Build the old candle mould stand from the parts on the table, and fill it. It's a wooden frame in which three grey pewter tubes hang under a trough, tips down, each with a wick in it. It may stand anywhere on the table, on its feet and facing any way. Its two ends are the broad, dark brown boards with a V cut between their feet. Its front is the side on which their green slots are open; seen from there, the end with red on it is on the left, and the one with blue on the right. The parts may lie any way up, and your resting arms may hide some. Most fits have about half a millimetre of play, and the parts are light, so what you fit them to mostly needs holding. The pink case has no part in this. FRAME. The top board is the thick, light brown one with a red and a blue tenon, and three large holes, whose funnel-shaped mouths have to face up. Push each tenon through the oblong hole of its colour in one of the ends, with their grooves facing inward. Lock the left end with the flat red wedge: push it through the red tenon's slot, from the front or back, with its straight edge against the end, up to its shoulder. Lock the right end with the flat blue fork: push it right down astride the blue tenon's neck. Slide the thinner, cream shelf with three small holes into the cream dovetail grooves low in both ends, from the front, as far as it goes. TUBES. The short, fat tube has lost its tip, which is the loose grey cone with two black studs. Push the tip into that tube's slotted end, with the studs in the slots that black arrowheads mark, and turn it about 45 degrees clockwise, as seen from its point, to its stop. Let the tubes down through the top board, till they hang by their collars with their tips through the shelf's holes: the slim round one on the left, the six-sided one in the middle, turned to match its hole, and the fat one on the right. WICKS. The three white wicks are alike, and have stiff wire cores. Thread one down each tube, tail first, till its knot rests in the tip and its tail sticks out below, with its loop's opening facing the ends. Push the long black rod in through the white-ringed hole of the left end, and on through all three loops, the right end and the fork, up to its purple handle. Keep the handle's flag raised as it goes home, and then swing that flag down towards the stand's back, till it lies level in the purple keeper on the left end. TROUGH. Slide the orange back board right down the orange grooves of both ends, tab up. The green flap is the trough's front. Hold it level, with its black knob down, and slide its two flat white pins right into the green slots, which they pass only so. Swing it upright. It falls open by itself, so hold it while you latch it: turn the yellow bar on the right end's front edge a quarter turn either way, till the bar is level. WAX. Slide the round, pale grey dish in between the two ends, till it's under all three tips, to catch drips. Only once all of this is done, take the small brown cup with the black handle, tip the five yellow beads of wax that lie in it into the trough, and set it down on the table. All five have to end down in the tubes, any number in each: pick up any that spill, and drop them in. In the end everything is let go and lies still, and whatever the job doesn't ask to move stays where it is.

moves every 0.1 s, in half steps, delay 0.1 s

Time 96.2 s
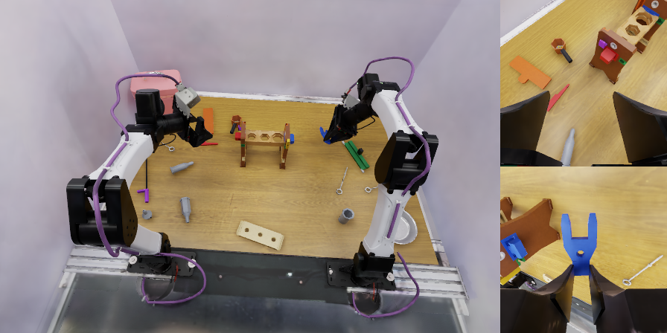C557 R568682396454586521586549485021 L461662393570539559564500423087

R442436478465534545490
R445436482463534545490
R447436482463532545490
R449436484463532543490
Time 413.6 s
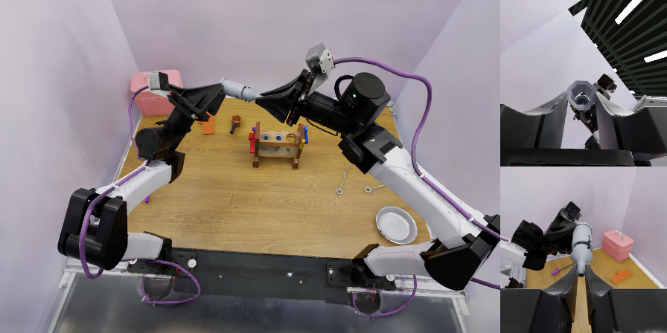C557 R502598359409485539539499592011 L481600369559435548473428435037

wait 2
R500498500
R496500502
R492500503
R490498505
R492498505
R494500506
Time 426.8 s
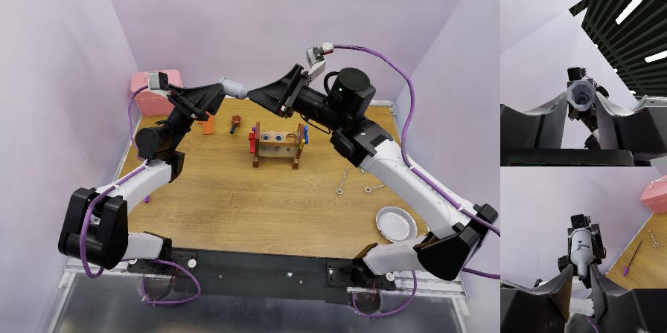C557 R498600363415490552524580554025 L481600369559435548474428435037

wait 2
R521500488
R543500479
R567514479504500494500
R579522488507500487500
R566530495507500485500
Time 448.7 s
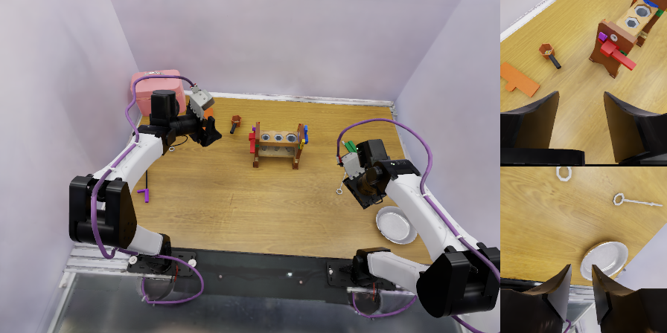C557 R591688336519594527584470545029 L470663392571541557562500422062

R544528413473524460500 L495486508504496496500
R546524422475520462500 L494486506504496496500
R545520431479518461500 L494488506
R545520431479514463500 L494490504
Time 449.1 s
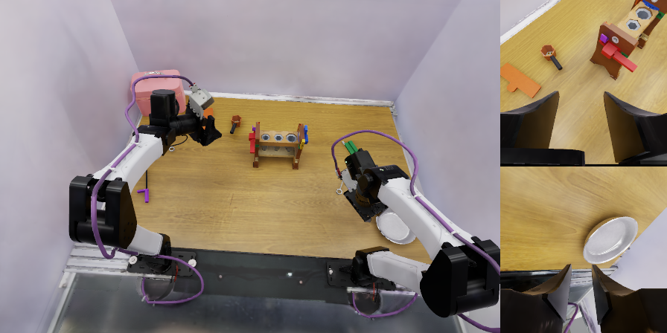C557 R595692327535593515583462541029 L470663392571539558563500422062

R540522445482510469500 L496492502
R539520459486508477500 L498496500
R534520469491506481500
R532518476493504484500
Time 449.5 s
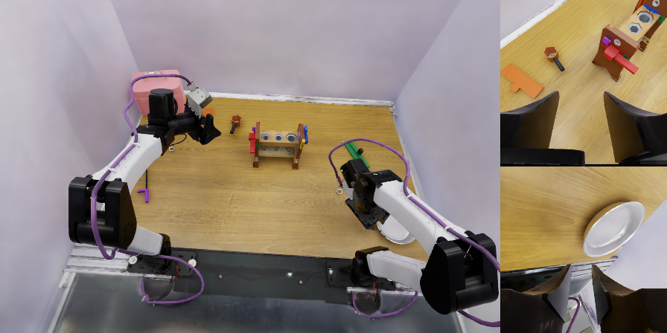C557 R598695322543590509581458540029 L469661393571538559564500423062

R531518480495502484500
R529518482493502486500
R529518482493500486500
R527514484493498486500
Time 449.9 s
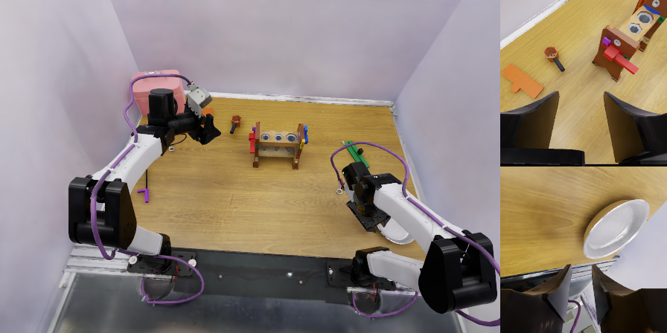C557 R600698321544589508581456539029 L469661393571538559564500423062

R523510482493498486500
R521506482493498486500
R519502481491498489500
R518502479491498489500
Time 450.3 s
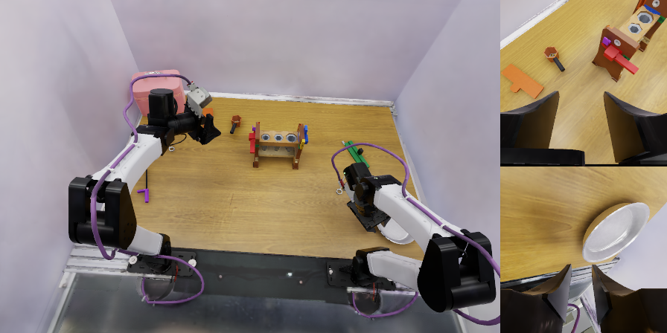C557 R601699322544589508581456538029 L469661393571538559564500423062

R518502477491500489500
R518502477491500489500
R516502479491500489500
R511500485493500492500
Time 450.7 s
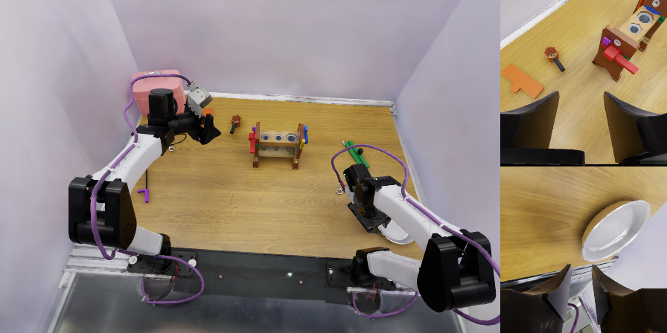C557 R602699321546589507580455539029 L469661393571538559564500423062

R507498491496500494500
R504498496
R502500496
R500500496
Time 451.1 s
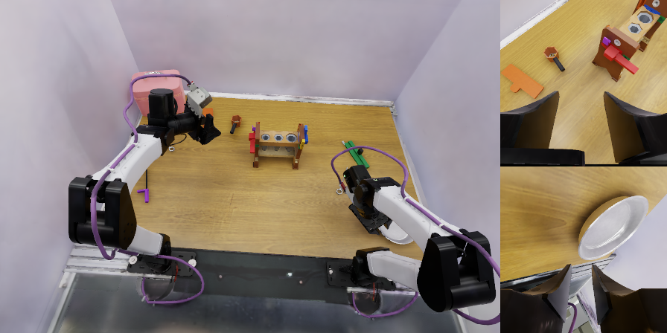C557 R603699320549587507579452540029 L469661393571538559564500423062

R498500496
R498500496
hold
hold
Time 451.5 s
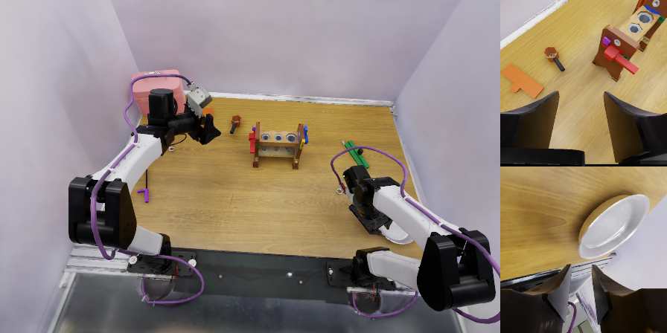C557 R603699320550587505578453540029 L469661393571538559564500423062

hold
R502508502
R508514501
R512522503
R515526507
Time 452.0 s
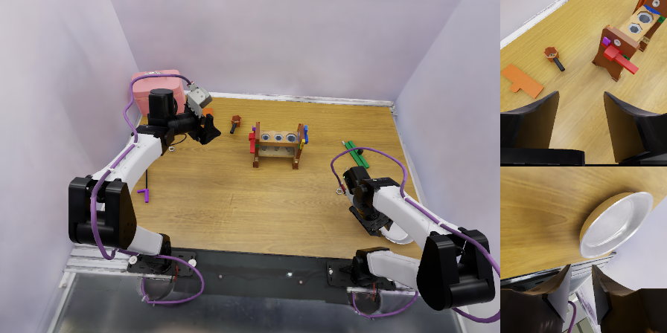C557 R604700318550587503578453541029 L469661393571538559564500423062

R515528515506500502500
R513528519508500503500
R511524519508498503500
R510522521508498503500
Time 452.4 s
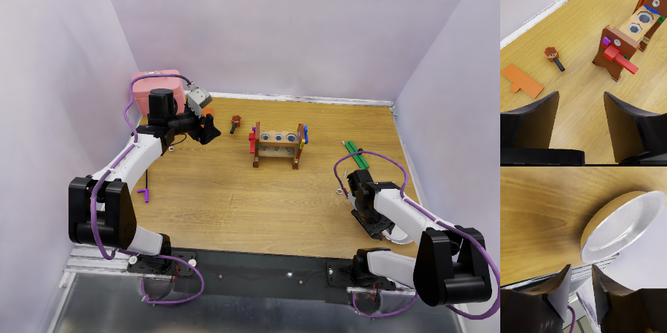C557 R606704317550587501579454541029 L469661393571538559564500423062

R508520521508496501500
R507520520508498501500
R505520518508498503500
R507518518508498503500
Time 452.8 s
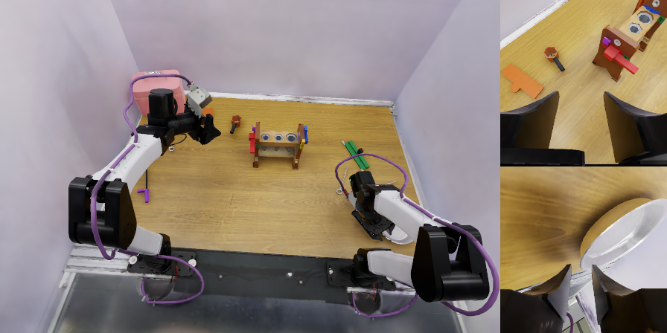C557 R608706317550587502579454541029 L469661393571538559564500423062

R505516518508498503500
R503514518506498502500
R499510518506498504500
R499508516506500504500
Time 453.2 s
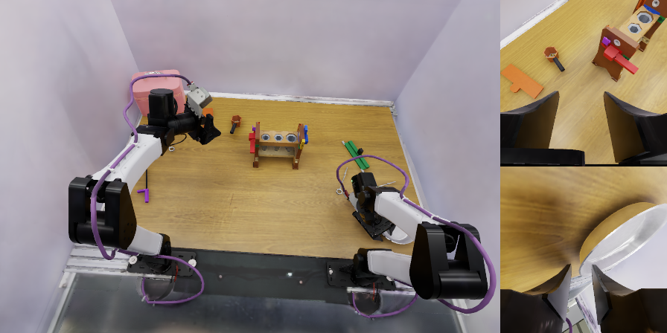C557 R609708318550587502578454541029 L469661393571538559564500423062

R499504516508500503500
R497504514508500503500
R497504514508500503500
R497504512506500504500
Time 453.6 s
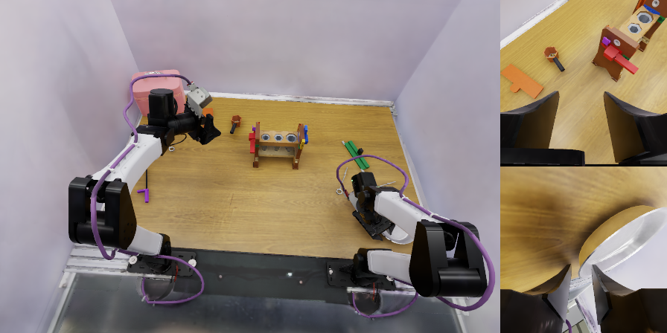C557 R609709319550587503578453541029 L469661393571538559564500423062

R497504508504500502470
R496502504502500502470
R498502500500500502481
hold
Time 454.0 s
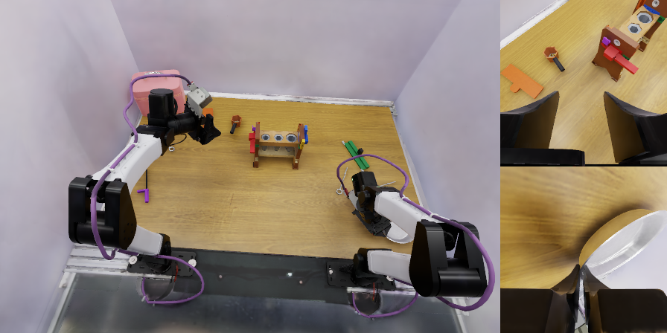C557 R609709320549587505579453540005 L469661393571538559564500423062

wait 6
R498478500
R498458500
R475442514500490502496
R454428531502482500496
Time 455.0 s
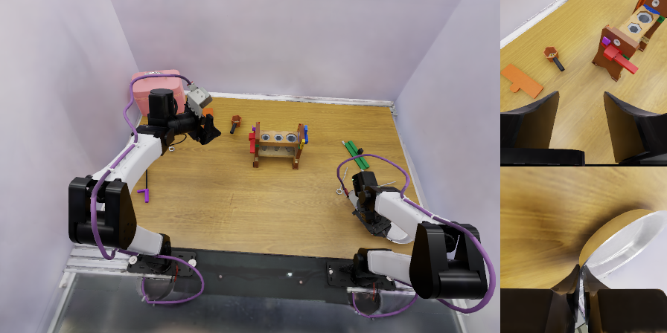C557 R608708319548588504579455541005 L469661393571538559564500423062

R431444539502474498496
R418466534502474498496
R425484522500480496496
R427488519500484496496
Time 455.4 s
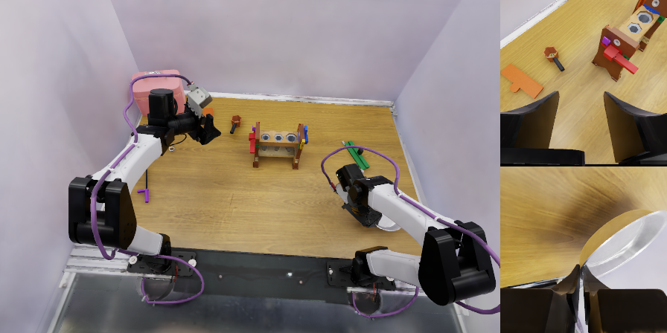C557 R598702326546588513571455554005 L469661393571538559564500423062

R422484526504482498496
R414484532506480498496
R410486533508478497496
R412488533506478498496
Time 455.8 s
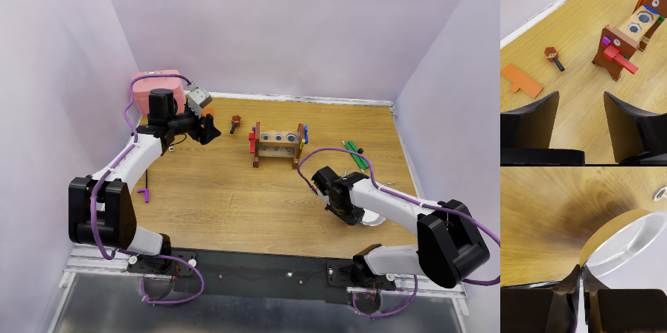C557 R585702329544588518562456565005 L469661393571538559564500423062

R412488533506478500496
R438486527506486500496
R434486527508486499496
R428488527508482499496
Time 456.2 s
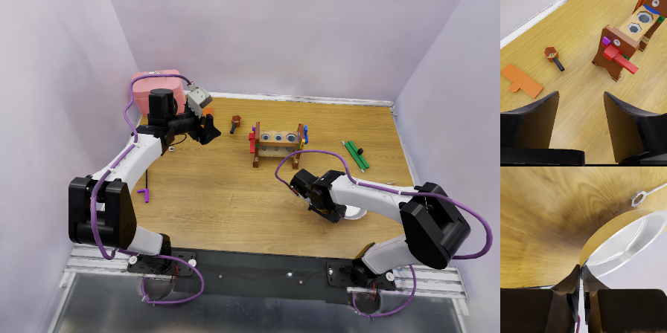C557 R573702333541588523553456573005 L469661393571538559564500423062

R410490535508476499496
R430490529508482499496
R430490531508482501496
R424488534508478501496
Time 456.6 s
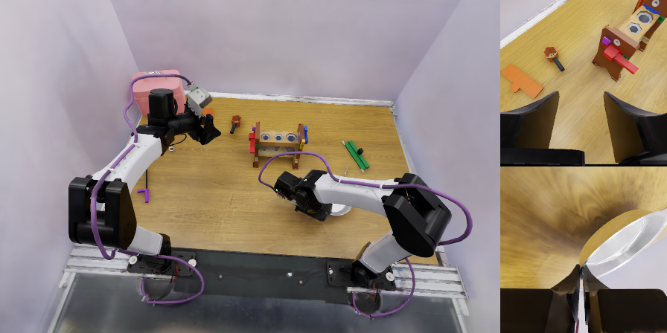C557 R563703336539588527544456578005 L469661393571538559564500423062

R407488539508472501496
R422488534508476501496
R424490534508476501496
R422488536508474501496
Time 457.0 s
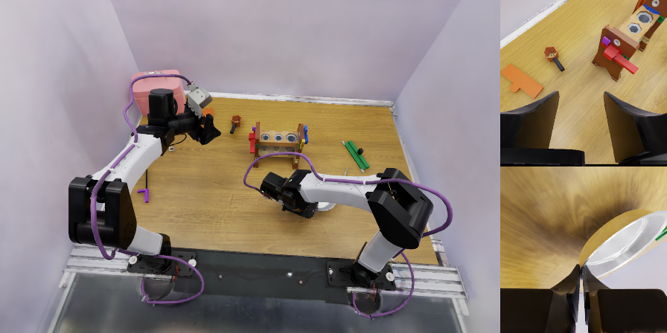C557 R552703339534588532535456583005 L469661393571538559564500423062

R405490539508468501496
R420488534508474501496
R420488534508474501496
R420488534508474501496
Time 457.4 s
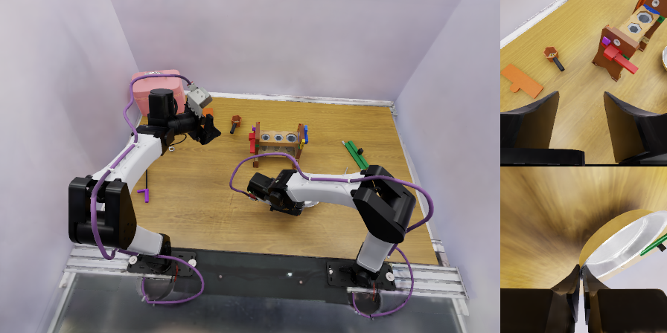C557 R542704342530588536526456586005 L469661393571538559564500423062

R412488537508470501496
R420488532508472501496
R436490535508478501496
R448492536508482501496
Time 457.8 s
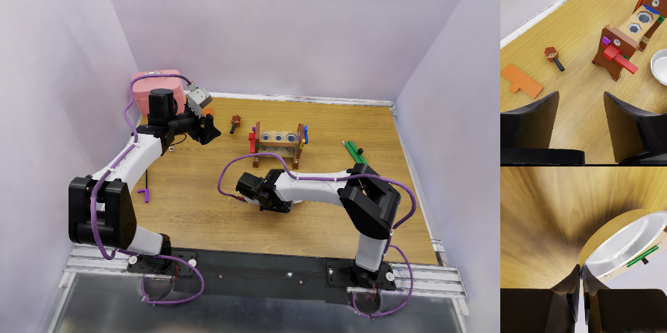C557 R532705345526589539516457589005 L469661393571538559564500423062

R455494537508486501496
R458496535508488501496
R462492533508490501496
R466492529508492503496
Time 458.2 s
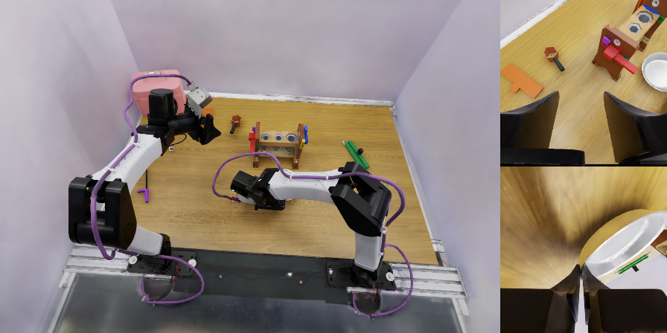C557 R527706349523589540508457590005 L469661393571538559564500423062

R468490528508492503496
R468490528508494503496
R466490529508494503496
R470490526508496503496
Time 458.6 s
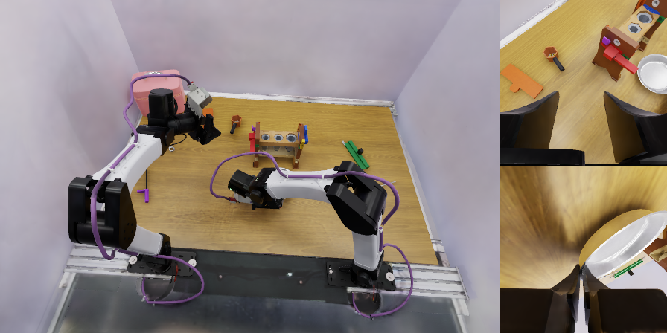C557 R525707350522589541505457590005 L469661393571538559564500423062

R478488522508496503496
R481486517508498503496
R483484517508500503496
R485484515508500503496
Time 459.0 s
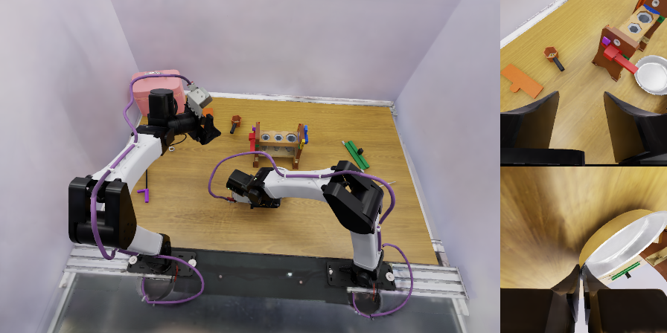C557 R523708352521588541503457590005 L469661393571538559564500423062

R485484515508500503496
R487486515508500503496
R491490511506500502496
R497494508
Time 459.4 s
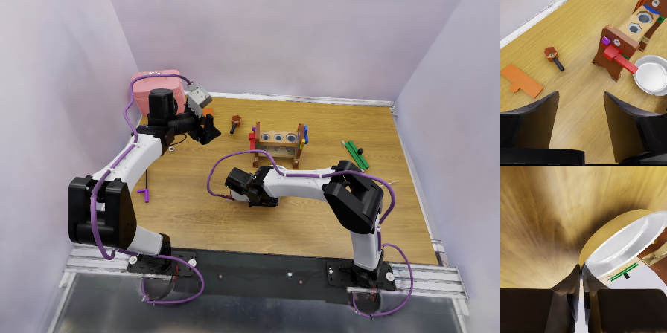C557 R521707353520588543504456590005 L469661393571538559564500423062

R500496506
R502498504
hold
hold
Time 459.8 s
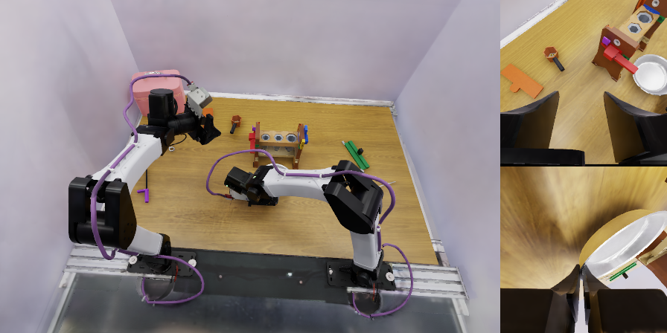C557 R521706354520588544504454589005 L469661393571538559564500423062

hold
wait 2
R501506508500504500496
R501514518498506502496
R502518528496510502496
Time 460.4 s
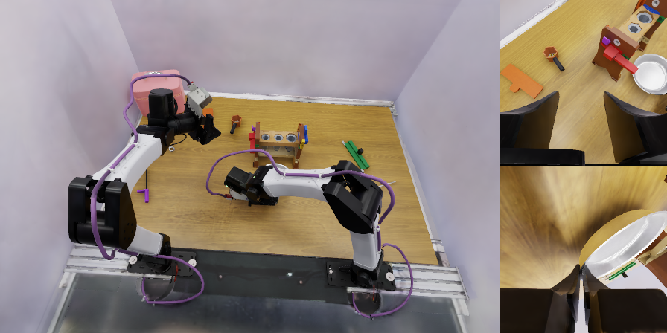C557 R521706354520587544504454589005 L469661393571538559564500423062

R504520534496512502496
R503514544496508504496
R504508548496504504496
R502502552
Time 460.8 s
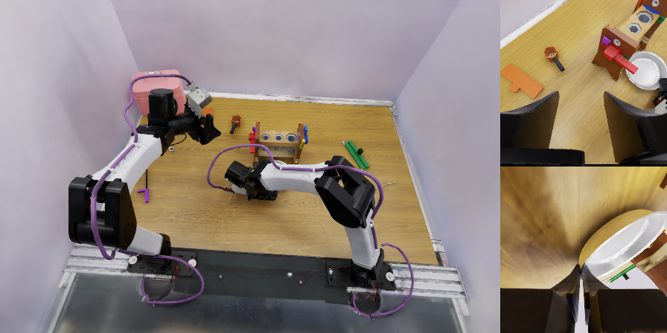C557 R522709360523587543509454588005 L469661393571538559564500423062

R500502556
R498502554
R498504554
R498506552494498502496
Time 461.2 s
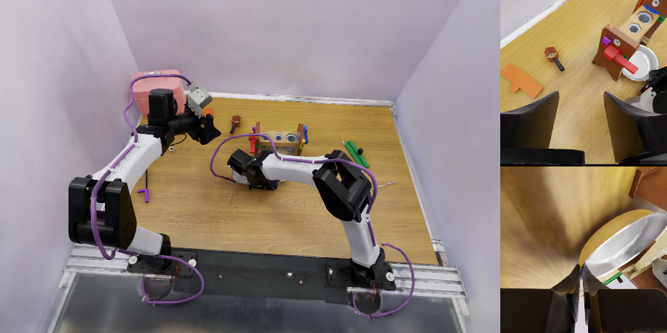C557 R523708368523587544510453588005 L469661393571538559564500423062

R498504548494496502496
R498506532494496502496
R500504522498496502514
R497504520504498504510
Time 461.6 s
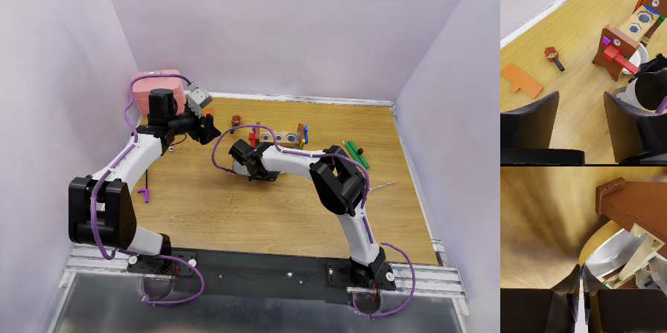C557 R523709378524586544510453587005 L469661393571538559564500423062

R496504522510498503508
R496504526512500503500
R502506524512500503500
R506508522512500501500
